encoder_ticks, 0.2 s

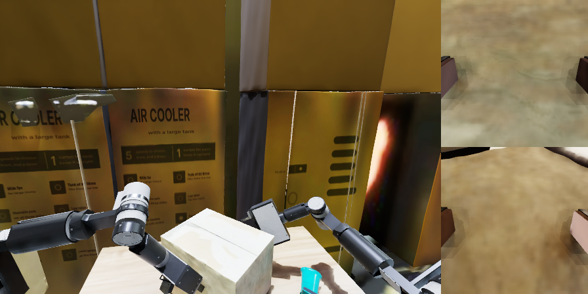R joints -25 85 56 -39 88 72 35, 795 -63 133, 14 86 -49, -33 -43 -84, 74. L joints 0 82 -10 -94 116 -80 -47, 595 89 132, 48 -30 -83, 60 80 6, 74. Torso joints 492. Base. Camera 111 0 623, 97 1 -23, 1 -100 0
1760,3016,2690,1606,3047,2866,2446,74,2046,2976,1930,983,3373,1143,1512,74,492,0,0,2048

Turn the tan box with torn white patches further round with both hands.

1763,3017,2690,1607,3048,2870,2447,74,2042,2975,1928,984,3370,1142,1514,74,492,0,0,2048
